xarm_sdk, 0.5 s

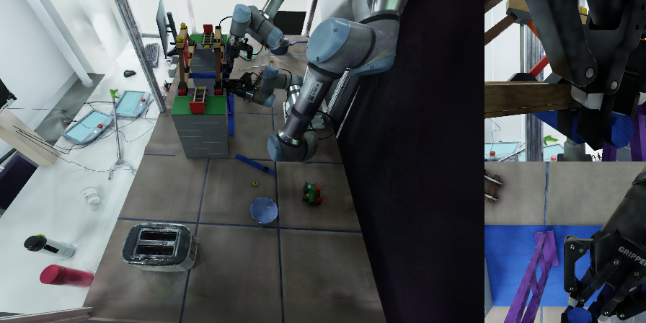R 509 74 348, 27 4 -96, -7 100 2, 20. L 542 80 297, 90 -44 1, -44 -90 0, 20. Camera 384 1118 1019, 2 -57 -82, -100 -5 1
right.set_servo_cartesian([509.2, 74.1, 348.0, 178.9, 15.7, -176.1])
right.set_gripper_position(198)
left.set_servo_cartesian([541.6, 80.4, 297.5, -11.7, -89.2, 165.6])
left.set_gripper_position(193)

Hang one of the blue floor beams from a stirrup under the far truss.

right.set_gripper_position(331)
left.set_servo_cartesian([541.2, 80.4, 298.9, -5.9, -89.2, 159.7])
left.set_gripper_position(4)
